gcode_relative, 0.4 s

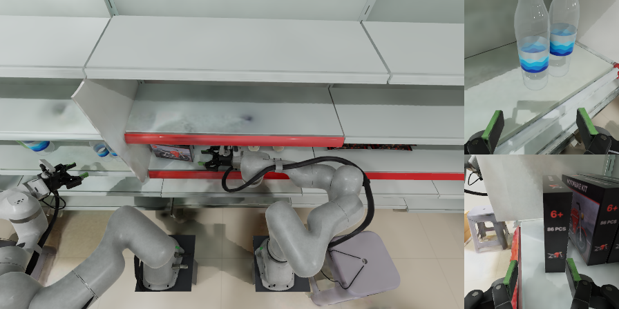R 423 104 68, 13 98 -16, 99 -13 0, 60. L 341 669 82, 76 -52 -40, -56 -83 2, 86. Camera -179 -33 1054, 53 -2 -84, 0 -100 2

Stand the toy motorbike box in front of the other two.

T1 G91 G1 X-42.0 Y-5.9 Z2.5 A0.3 B-1.1 C1.9 S59.8
T2 G91 G1 X0.0 Y0.0 Z0.0 A0.0 B0.0 C0.0 S85.4
